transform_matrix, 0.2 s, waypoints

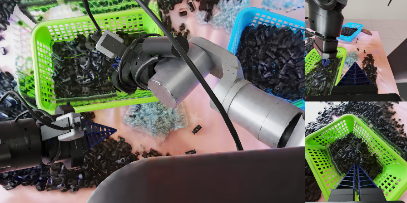R 419 74 70, 34 52 -78, 83 -55 -1, 10. L 253 86 155, 13 -88 -46, -99 -15 0, 0. Camera 139 13 1017, 19 -1 -98, -8 -100 0
right matrix: 0.436 0.833 0.342 0.419 0.649 -0.554 0.522 0.074 0.623 -0.005 -0.782 0.070; gripper: 0.010
left matrix: 0.066 -0.989 0.130 0.253 -0.453 -0.146 -0.879 0.086 0.889 0.000 -0.458 0.155; gripper: 0.000

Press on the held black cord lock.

right matrix: 0.431 0.834 0.346 0.419 0.653 -0.552 0.518 0.070 0.623 0.002 -0.782 0.069; gripper: 0.000
left matrix: 0.068 -0.989 0.129 0.253 -0.452 -0.146 -0.880 0.085 0.889 0.002 -0.457 0.155
